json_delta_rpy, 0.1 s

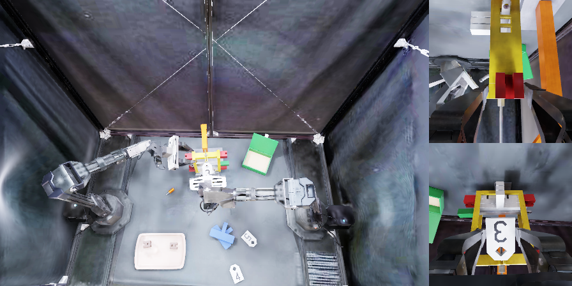R 151 7 169, 65 6 -76, -10 100 -1, 43. L 217 77 198, 7 -77 -64, 100 9 0, 42. Camera -241 -32 1236, 45 1 -89, 2 -100 0

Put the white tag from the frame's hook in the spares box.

{"right": {"position": {"x": -3.5, "y": -0.1, "z": 1.8}, "rotation": {"roll": 0.0, "pitch": -0.1, "yaw": 0.0}, "grip": 0.62}, "left": {"grip": 0.01}}
